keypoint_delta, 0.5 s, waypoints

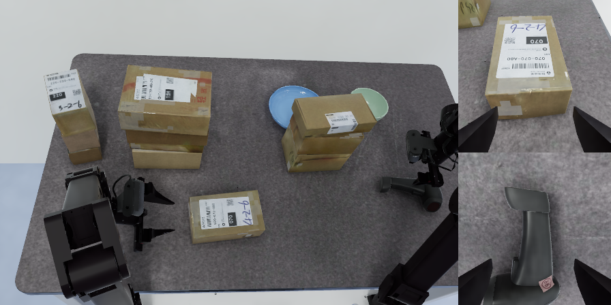R 616 812 497, -1 100 0, 17 1 98, 72. L -53 809 331, 87 48 13, 9 12 -99, 64. Camera 911, 9 84 54, 99 -11 0

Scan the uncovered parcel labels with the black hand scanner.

R502498498503499495504499504 L485518497506492515498492505
